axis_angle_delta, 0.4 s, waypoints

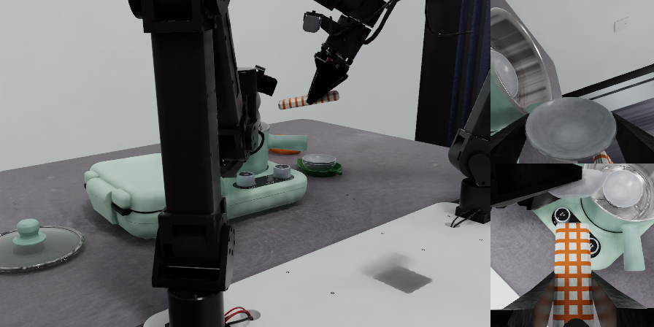R 209 -89 218, 35 34 -87, 70 -71 0, 33. L 286 -9 192, 70 -71 -2, -24 -26 94, 77. Camera -440 593 361, 75 -61 -27, -63 -78 0

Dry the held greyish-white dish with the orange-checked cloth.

right position: 2.1 2.9 -0.6; rotation: -0.21 -0.69 -0.70 0.4; gripper: 2.1
left position: -0.2 -0.2 0.0; rotation: -0.70 0.71 0.00 31.0; gripper: 6.5
